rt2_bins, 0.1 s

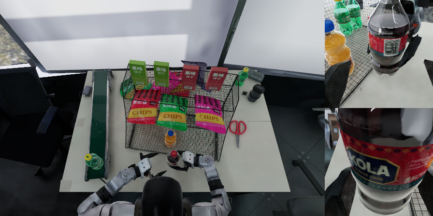R 243 -36 116, 12 97 -21, 99 -13 -1, 61. L 217 19 163, 42 -87 -26, -90 -43 0, 83. Camera -4 -15 1108, 48 3 -88, 2 -100 -2

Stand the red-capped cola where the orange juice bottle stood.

0 128 128 128 128 128 128 191 130 121 128 128 128 128 0
